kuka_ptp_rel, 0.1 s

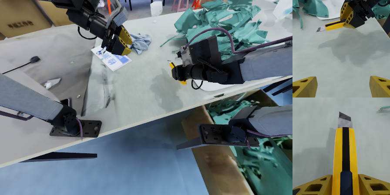R joints 38 74 26 6 13 11, 282 -134 71, 71 28 -65, 36 -93 0, 27. L joints -17 88 70 -49 51 59, 283 92 200, 2 -81 -58, -100 -4 2, 57. Camera -87 1 415, 52 4 -85, 4 -100 -2

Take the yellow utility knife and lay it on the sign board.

R: PTP_REL {A1 -1.00, A2 0.10, A3 1.80, A4 -1.45, A5 -3.83, A6 -3.16}
R: GRIP(0.0)
L: GRIP(56.2)
